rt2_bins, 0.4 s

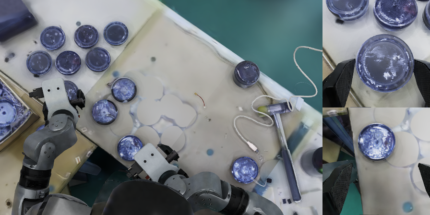R 150 56 55, 33 57 -75, 87 -50 0, 78. L 245 296 34, 60 35 -72, 51 -86 0, 64. Camera 91 1 973, 20 6 -98, 30 -95 0

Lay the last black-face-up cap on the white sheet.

0 129 128 127 129 128 129 18 128 129 120 128 128 128 132
